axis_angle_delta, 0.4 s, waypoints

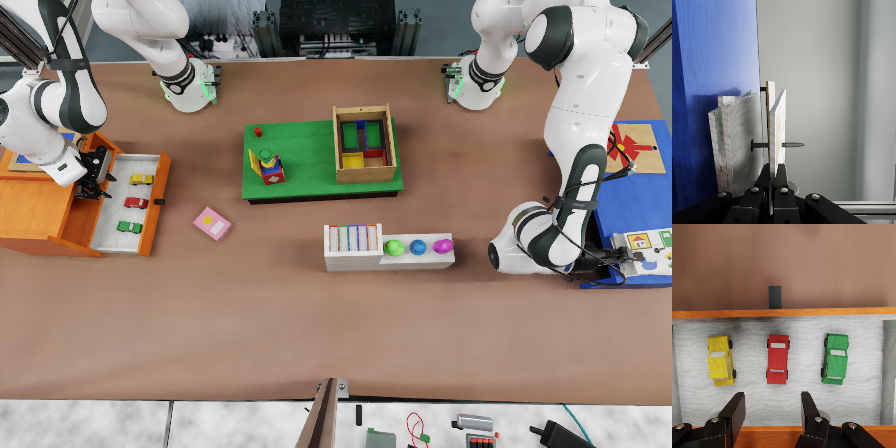R 437 -650 153, 0 0 -100, 100 -4 0, 50. L 661 760 222, -1 100 -1, 3 1 100, 5. Camera 853 32 1049, -32 -1 -95, 0 100 -1

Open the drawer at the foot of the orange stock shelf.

right position: 0.0 0.0 0.0; gripper: 5.0
left position: 0.0 -0.1 -0.7; rotation: 0.30 -0.95 0.01 1.8; gripper: 0.0
